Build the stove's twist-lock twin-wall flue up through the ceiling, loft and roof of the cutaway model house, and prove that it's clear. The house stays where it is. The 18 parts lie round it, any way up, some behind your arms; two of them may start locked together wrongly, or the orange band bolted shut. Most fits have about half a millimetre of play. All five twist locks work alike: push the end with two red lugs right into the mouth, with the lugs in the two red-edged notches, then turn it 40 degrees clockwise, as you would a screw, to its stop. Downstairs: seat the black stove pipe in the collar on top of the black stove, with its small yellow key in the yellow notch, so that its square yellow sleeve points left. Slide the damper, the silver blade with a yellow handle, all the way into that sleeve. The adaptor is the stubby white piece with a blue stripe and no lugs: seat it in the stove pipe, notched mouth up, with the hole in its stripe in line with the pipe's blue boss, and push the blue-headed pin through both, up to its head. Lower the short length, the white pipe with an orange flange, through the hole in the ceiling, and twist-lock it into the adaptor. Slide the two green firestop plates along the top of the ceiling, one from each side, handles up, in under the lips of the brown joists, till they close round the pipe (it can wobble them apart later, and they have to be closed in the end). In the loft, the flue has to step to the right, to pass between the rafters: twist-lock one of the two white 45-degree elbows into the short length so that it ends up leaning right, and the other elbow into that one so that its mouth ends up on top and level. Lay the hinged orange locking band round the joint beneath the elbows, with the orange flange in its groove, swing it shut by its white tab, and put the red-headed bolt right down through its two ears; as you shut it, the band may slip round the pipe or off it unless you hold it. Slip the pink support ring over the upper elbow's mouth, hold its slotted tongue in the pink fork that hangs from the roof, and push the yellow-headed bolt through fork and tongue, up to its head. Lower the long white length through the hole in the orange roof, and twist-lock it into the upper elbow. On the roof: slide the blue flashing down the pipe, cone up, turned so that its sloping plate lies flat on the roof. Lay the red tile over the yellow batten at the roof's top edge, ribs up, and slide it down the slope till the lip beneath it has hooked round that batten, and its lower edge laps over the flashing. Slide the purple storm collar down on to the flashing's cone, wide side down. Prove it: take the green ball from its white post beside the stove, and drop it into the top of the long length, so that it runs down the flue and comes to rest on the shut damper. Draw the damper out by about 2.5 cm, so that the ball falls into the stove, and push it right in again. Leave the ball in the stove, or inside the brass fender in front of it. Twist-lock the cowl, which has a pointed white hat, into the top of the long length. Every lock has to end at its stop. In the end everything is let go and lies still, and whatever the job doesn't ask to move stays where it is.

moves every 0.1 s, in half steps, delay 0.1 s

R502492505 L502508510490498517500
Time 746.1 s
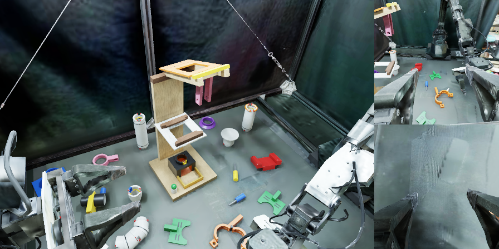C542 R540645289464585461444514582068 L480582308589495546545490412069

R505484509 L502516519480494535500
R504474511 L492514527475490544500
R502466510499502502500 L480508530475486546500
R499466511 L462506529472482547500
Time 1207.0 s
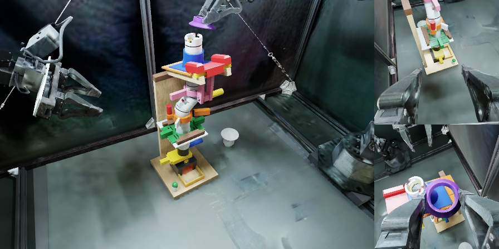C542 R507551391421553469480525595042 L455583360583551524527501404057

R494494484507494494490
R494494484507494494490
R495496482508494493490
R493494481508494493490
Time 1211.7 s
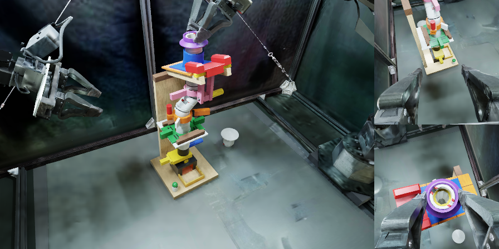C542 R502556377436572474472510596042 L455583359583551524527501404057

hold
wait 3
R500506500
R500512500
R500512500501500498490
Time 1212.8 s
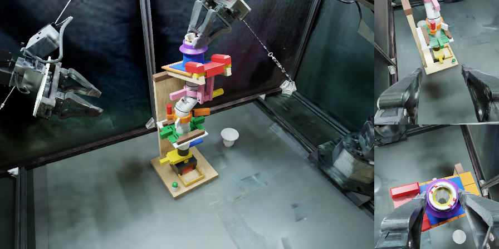C542 R502559377436572474472510596042 L455583359583551524527501404057

hold
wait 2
R502502501501500498514
R500502500501500498512
R499502502501500498510
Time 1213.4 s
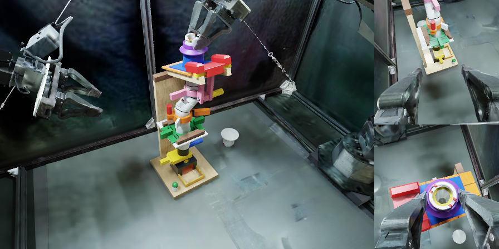C542 R502559377437573474472510595052 L455583359583551524527501404057

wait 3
R498500504
hold
R498498504
hold
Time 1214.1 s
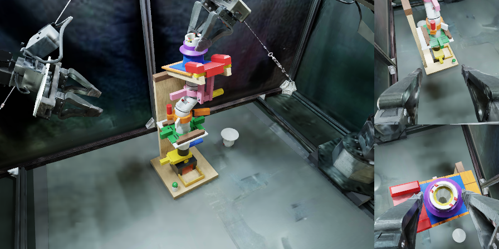C542 R502559377437573474472510595053 L455583359583551524527501404057

hold
hold
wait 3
R505492503 L510542516489486504477
R513486506499500502500 L519584531480472511477
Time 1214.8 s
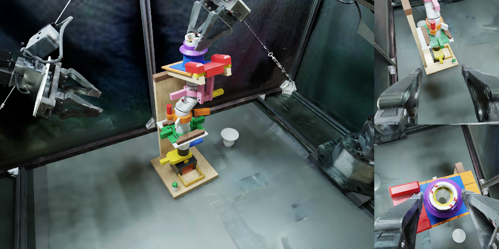C542 R502559377437573474472510595053 L455584360582552525530500404049

R517478510 L525614536475464517486
R523470513 L527624532476462520500
R528462515 L523628526479460521500
R529460513 L521630521483460523500
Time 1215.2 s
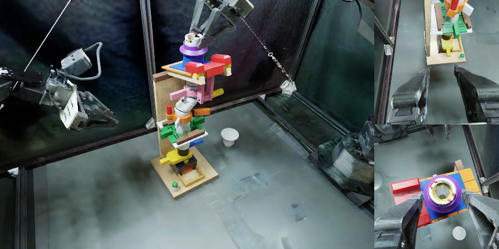C542 R505557378438574473472511595053 L459604366569564534552489415035

R527460513 L520630514489460524500
R527462513 L519630507495462526500
R515472500499500506500 L520622500504464524500
R506480487496500509500 L523612493511466523500
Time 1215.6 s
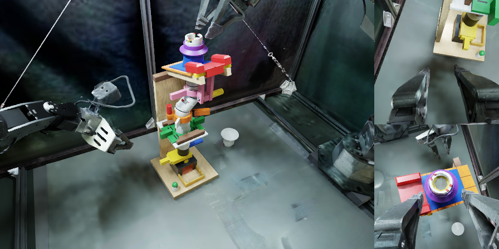C542 R508553379437573473472511595053 L463626368550574545573493432035

R498486481496498509500 L525594485519470515500
R497494479495498506500 L530578478525478512500
R496500476496496505500 L536558470531484503500
R495500472496496505500 L544542463535490496500
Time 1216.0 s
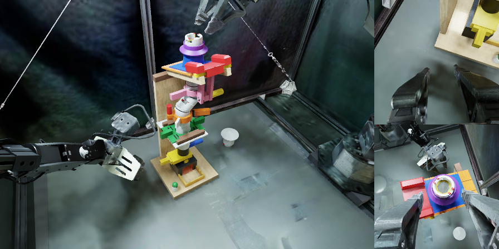C542 R507551377434569471471512595053 L468641365535570562585504447035

R497500472496496505500 L561520449539504487500
R498500471496496505500 L569508435540512481500
R498498471495496506500 L567496427533518476500
R496498470495496506500 L563490425528522473500
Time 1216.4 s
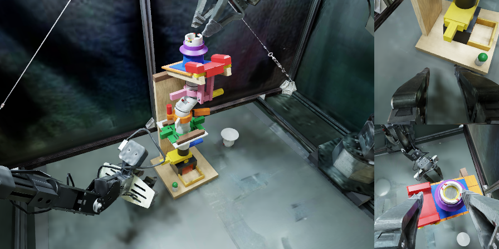C542 R505550373432566469469513594053 L479643355544551574584506446035

R495500472495496506500 L548488434520520476500
R498498471495496506500 L538488441514518478500
R500498471496498505500 L523492460508514488500
R500498471496498505500 L513498477504508495500
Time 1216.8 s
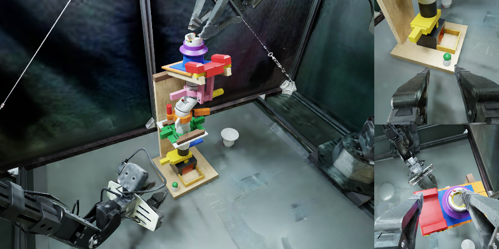C542 R504550370430563466468514594053 L486641346556537574580500439035

R501498470496498505500 L502502490
R499500473494498504500 L502502492
R498498471493498506500 L502502492
R498498466492498507500 L502504490
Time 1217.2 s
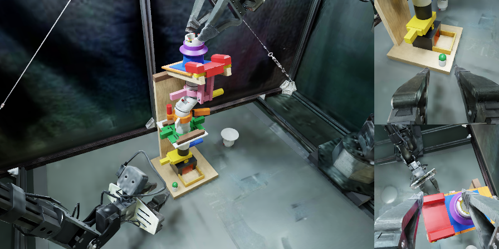C542 R502550366429560464466515593053 L486641345557536574579500439035

R496498461490496508500 L503502493
R497496454490496508500
R494498447487498509500
R493496438485498513500
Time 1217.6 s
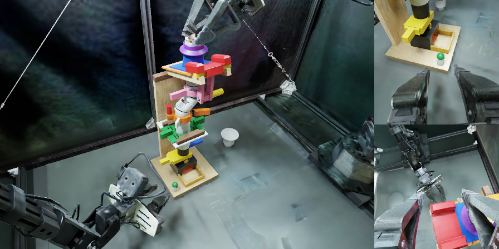C542 R500549360426554460464519591053 L486641345557536573579500438035

R495498425480498515500
R496496417477498516500
R500498414475500517500
R504500416475502517500
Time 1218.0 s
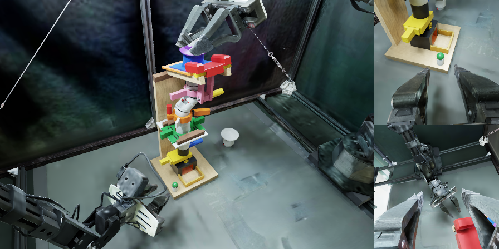C542 R499548347422541453462527588053 L486641345557536573579500438035

R507504422474506514500
R511508424473508512500
R516512432473510512500
R519520440472512509500
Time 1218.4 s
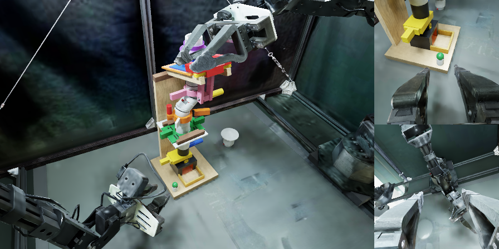C542 R499549333417526451462538585053 L486641344557536573579500438035

R517516464482510505500
R512510483493504501500
R508508497
R505508504
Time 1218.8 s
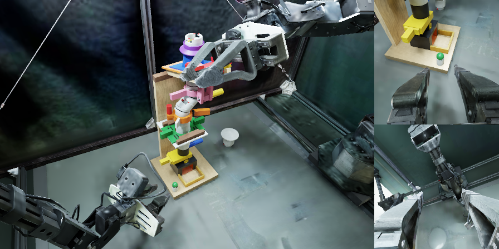C542 R501550328414520452464543583053 L486641344557536573579500438035

R505506503
R505508503
R504506502
R501504503
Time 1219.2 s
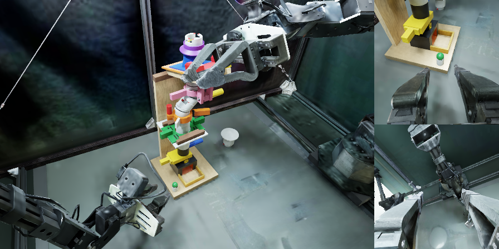C542 R501551328415520452464544583053 L486641344557536573579500438035

hold
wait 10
R508514486491506500500
R516524474484514501500
R520548470478524501500
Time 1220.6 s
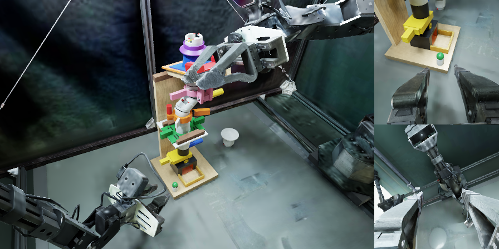C542 R502553329412518456468546583053 L486641344557536573579500438035

R524570467473528496500
R514598493476538491500
R509618513480546486500
R502630534486548483500
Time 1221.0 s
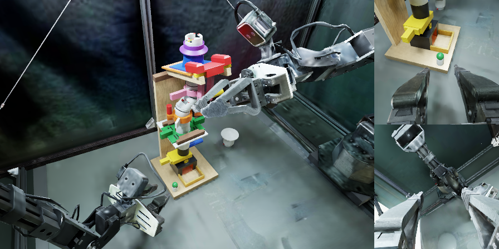C542 R504566328405516474488560579053 L486641344557536573579500438035

R499636541494548480500
R497640549501546478500
R498634552503544479500
R498632556507544479500
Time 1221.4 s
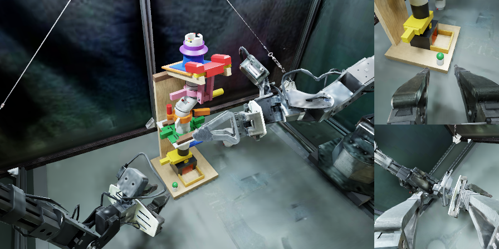C542 R503588338404526502518562577053 L486641344557536573579500438035

R500630562509544480500
R506626564514542480500
R509626566515542481500
R517620567517542482500
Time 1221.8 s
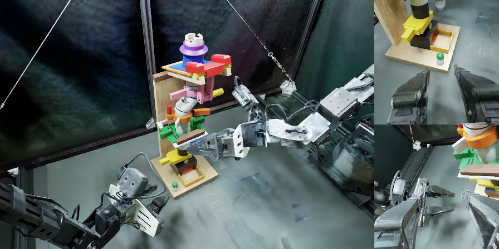C542 R503610350412536530546553571053 L486641344557536573579500438035

R527618572519542482500
R538610575524542482500
R546606578526542481500
R556596579530542483500
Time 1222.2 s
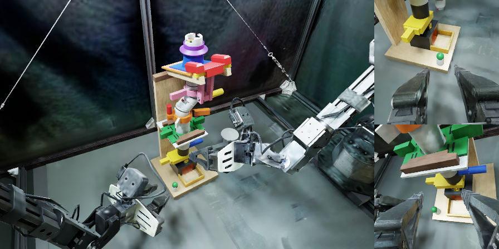C542 R508629364428540556569539561053 L486641344557536573579500438035

R563588579532542484500
R572576579534542485500
R575566576535540485500
R567550564534532487500
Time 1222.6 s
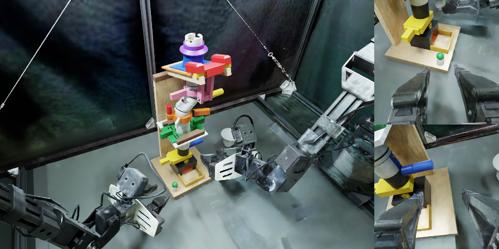C542 R519643377449533579586521547053 L486641344557536573579500438035

R560536552531526490500
R549524538523520493500
R541516530520516494500
R532512521515510496500
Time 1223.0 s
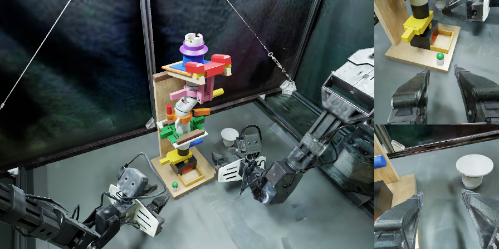C542 R528648385462523589592510537053 L486641344557536573579500438035

R523508517512508497500
R522508514510506498500
R524508515511508496500
R524506515512508497500
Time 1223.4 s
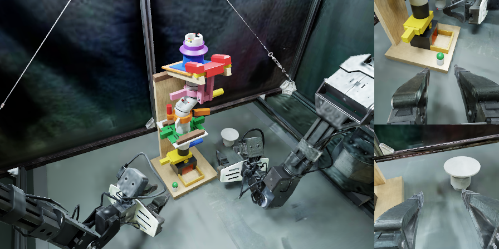C542 R531649387466519592594506533053 L486641344557536573579500438035

R524506515512506497500
R523504513512506497500
R525506514512506497500
R526504514513508495500
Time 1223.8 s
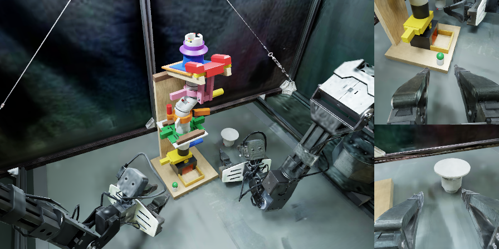C542 R534650389470513595596503530053 L486641344557536573579500438035

R526504514513508495500
R519502511510504498500
R511502505507502499500
R507502503
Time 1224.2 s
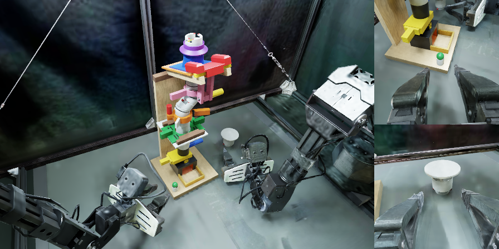C542 R537651390474509596596499526053 L486641344557536573579500438035

R505500503
hold
hold
hold
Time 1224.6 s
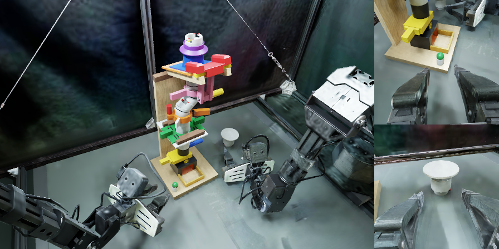C542 R537651391474508596597499526053 L486641344557536573579500438035

hold
hold
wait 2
L512508517
L521514532
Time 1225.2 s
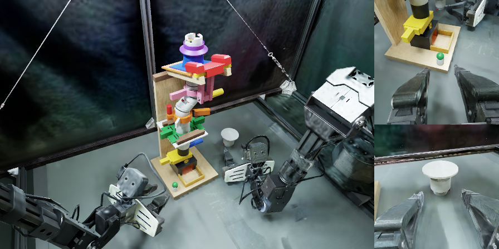C542 R538651391474508596597499526053 L486642344558537573578500438035

L525514538
L521512536
L521510532
L518506528
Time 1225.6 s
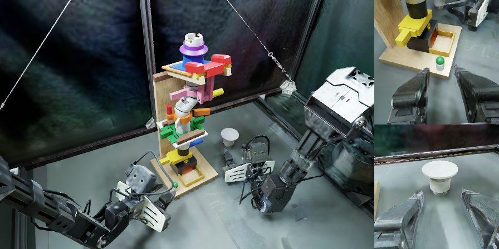C542 R538651391474508596597499526053 L490645349558537573578500438035

L515504525
L511500520
L509500519
L509500519
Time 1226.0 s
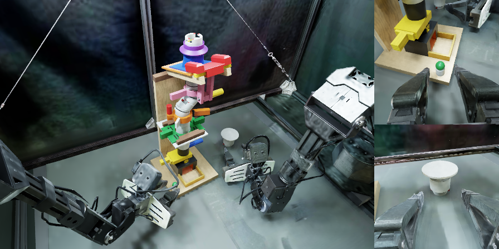C542 R538651391474508596597499526053 L492646351558537572578500437035

L511500523
L510502522
L506500516
L503496512
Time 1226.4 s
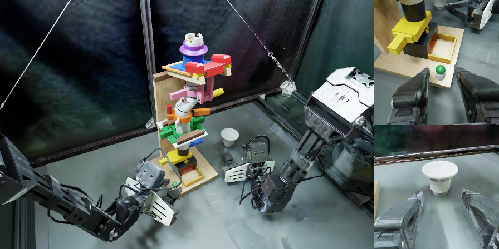C542 R538651391474508596597499526053 L494647353558538572578500438035

L502494510
L501492512
L501492512
L501496507
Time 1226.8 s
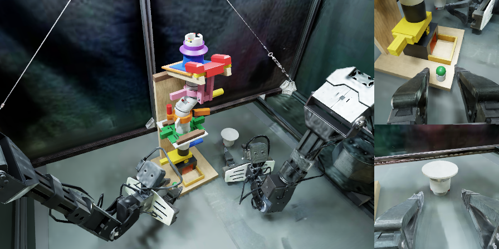C542 R538651391474508596597499526053 L494647354558537573578500438035

L502496505
hold
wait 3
L500500500500500500495
L500500500500500500495
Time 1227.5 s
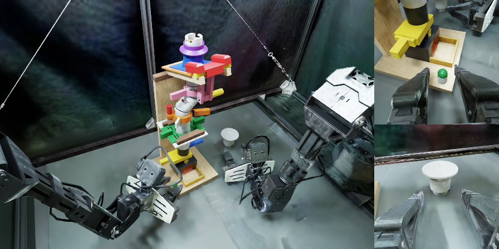C542 R538651391474508596597499526053 L494646354558537573578500438033

L500500500502500501495
L501500498502500501495
L500500500500500500495
L501502498500500500495
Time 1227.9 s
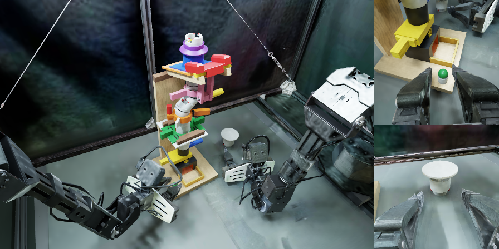C542 R538651391474508596597499526053 L494646355557536573579500438027

L501500498500500500495
L501500498500500500495
L503500499500500500495
L502500496500502500495
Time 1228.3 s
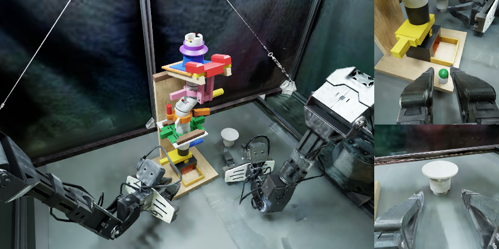C542 R538651391474508596597499526053 L494646355557536574579500439020

L501500498500502500495
L501500498500500500495
L500498500500500500495
L500500500500500500495
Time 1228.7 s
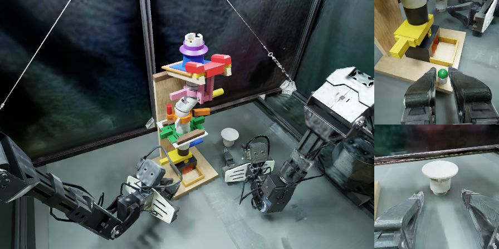C542 R538651391474508596597499526053 L494646354558536573579500438014

L500500500500500500495
L497500501500500500495
L498500499500500500495
L499500502500500500495
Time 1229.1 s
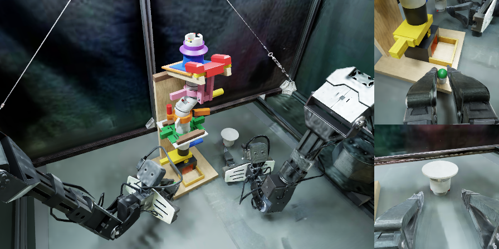C542 R538651391474508596597499526053 L494646354558536573578500438012

L499500502500500500509
hold
hold
hold
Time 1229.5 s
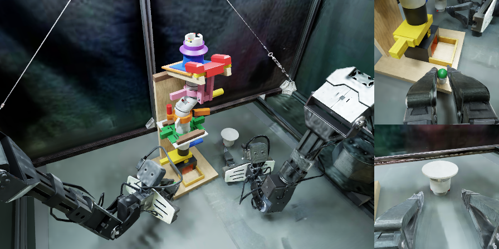C542 R538651391474508596597499526053 L494646354558536573578500438012

L499494502
L500490500
L500486500
L500480500
L500482500
L500488500
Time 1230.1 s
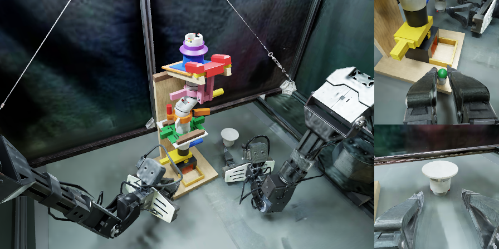C542 R538651391474508596597499526053 L494645354558537573578500438012

L500492500
L498492499
L500492500
L498494499
L498496499
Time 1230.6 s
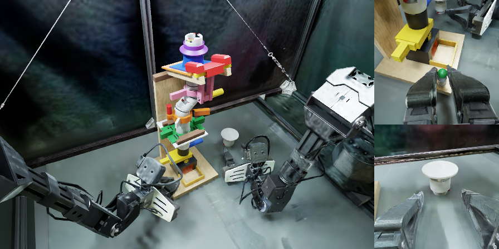C542 R538651391474508596597499526053 L494644355558536573578500438012

hold
hold
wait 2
L491486487500500500506
L477474474
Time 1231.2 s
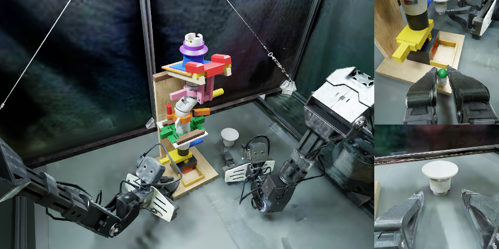C542 R538651391474508596597499526053 L493643354558536573579500438012

L502456481494504499500
L532444493488508497500
L546440501486510496500
L548436506488512497500
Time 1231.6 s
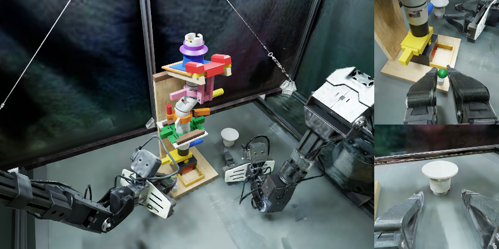C542 R538651391474508596597499526053 L494635352560540570577497436012

L540446505490510498500
L530450507493506497500
L523458508495504497500
L519460511
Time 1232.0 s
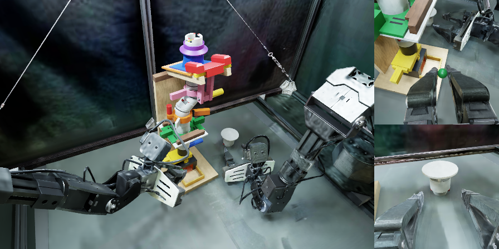C542 R538651391474508596597499526053 L500627352563543564573493432012

L516464509498502499500
L514464508499502497500
L514466508499502497500
L513466510499502497500
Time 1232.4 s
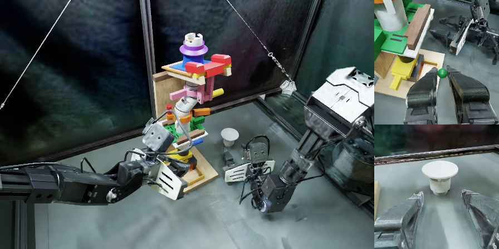C542 R538651391474508596597499526053 L501623352564545562572492431012

L510464511496502498500
L511462509
L511450509
L513440510499502497500
